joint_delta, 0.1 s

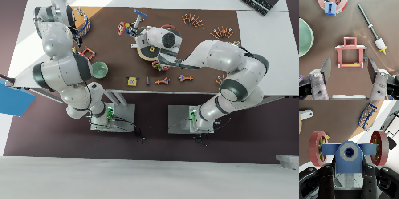R joints 38 -6 8 -127 -40 176 -87, 428 131 330, 59 57 -58, -13 77 63, 41. L joints 49 -14 -37 -127 3 107 -132, 421 554 188, -21 12 -97, 52 86 -1, 66. Camera -219 11 1142, 25 1 -97, 3 -100 0

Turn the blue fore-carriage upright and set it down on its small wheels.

R500500500500500500500459 L504529489541513470473501
